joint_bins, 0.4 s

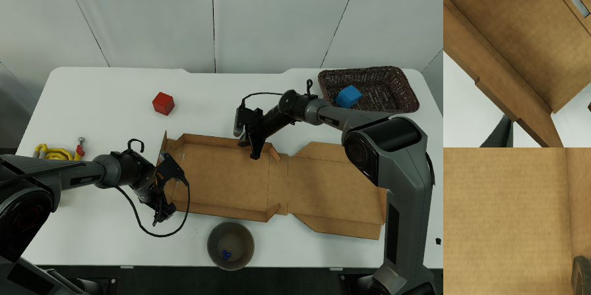R joints 21 130 -86 39 42 -90, 408 -53 42, 5 50 -86, 99 -14 -3, 2. L joints -29 103 -40 9 30 13, 233 194 41, 5 5 -100, -76 -65 -7, 99. Camera -1 17 750, 49 -1 -87, -2 -100 0

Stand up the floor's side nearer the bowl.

128 128 128 128 128 128 0 162 144 110 55 152 191 255
